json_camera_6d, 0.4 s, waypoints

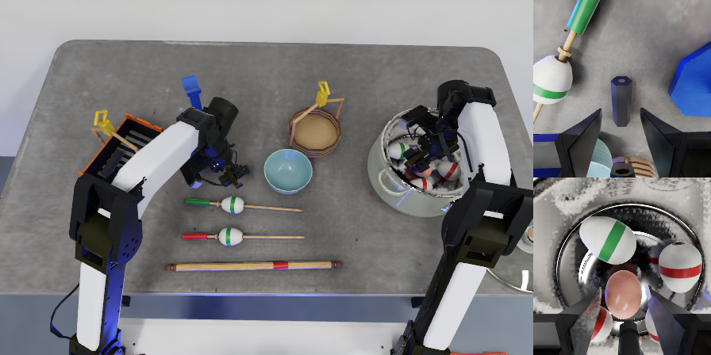R 373 -32 893, -1 44 90, 84 -48 25, 51. L -85 -19 914, 20 34 92, -48 -79 39, 46. Camera 852, 2 -45 -89
{"right": {"position": [0.373, -0.032, 0.893], "rotation": [-0.543, -0.755, 0.367, 0.840, -0.482, 0.250], "gripper": 0.051}, "left": {"position": [-0.085, -0.019, 0.914], "rotation": [-0.854, 0.519, -0.005, -0.480, -0.786, 0.390], "gripper": 0.046}}

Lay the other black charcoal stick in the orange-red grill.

{"right": {"position": [0.373, -0.032, 0.893], "rotation": [-0.541, -0.756, 0.368, 0.841, -0.480, 0.250], "gripper": 0.051}, "left": {"position": [-0.080, -0.011, 0.937], "rotation": [-0.855, 0.519, -0.005, -0.480, -0.787, 0.387], "gripper": 0.046}}
